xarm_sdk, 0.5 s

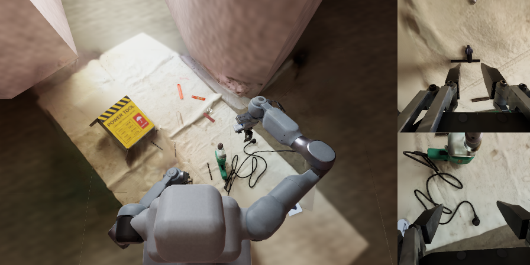R 438 -263 265, -21 12 -97, 93 33 -16, 79. L 202 54 47, 1 -22 -98, 100 0 1, 29. Camera 73 -23 1539, 29 1 -96, -1 -100 -1
right.set_servo_cartesian([438.0, -263.2, 264.8, -170.4, -10.4, 107.7])
right.set_gripper_position(664)
left.set_servo_cartesian([202.3, 54.4, 46.5, 179.5, 12.7, 89.8])
left.set_gripper_position(247)

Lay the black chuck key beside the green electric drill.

right.set_servo_cartesian([438.0, -263.3, 264.7, -170.4, -10.3, 107.6])
right.set_gripper_position(669)
left.set_servo_cartesian([199.4, 56.7, 11.9, 180.0, 12.0, 90.5])
left.set_gripper_position(254)
